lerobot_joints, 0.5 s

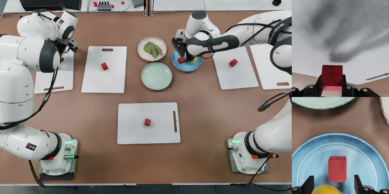R joints 3 37 27 -107 -23 137 -74, 559 -224 55, 0 1 -100, 89 46 0, 67. L joints -23 46 23 -96 19 104 37, 525 644 54, -49 56 -67, -76 -65 0, 32. Camera -92 26 1038, 36 1 -93, -1 -100 -1
{"right_j1.pos": 2.6, "right_j2.pos": 36.6, "right_j3.pos": 27.3, "right_j4.pos": -106.6, "right_j5.pos": -22.7, "right_j6.pos": 137.0, "right_j7.pos": -74.2, "right_grip.pos": 75, "left_j1.pos": -23.0, "left_j2.pos": 45.9, "left_j3.pos": 22.8, "left_j4.pos": -96.0, "left_j5.pos": 18.7, "left_j6.pos": 104.0, "left_j7.pos": 37.4, "left_grip.pos": 36}

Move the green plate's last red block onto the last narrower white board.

{"right_j1.pos": 9.1, "right_j2.pos": 37.2, "right_j3.pos": 22.9, "right_j4.pos": -104.6, "right_j5.pos": -27.6, "right_j6.pos": 135.2, "right_j7.pos": -67.7, "right_grip.pos": 76, "left_j1.pos": -22.6, "left_j2.pos": 47.8, "left_j3.pos": 22.7, "left_j4.pos": -94.9, "left_j5.pos": 18.2, "left_j6.pos": 104.9, "left_j7.pos": 37.2, "left_grip.pos": 0}
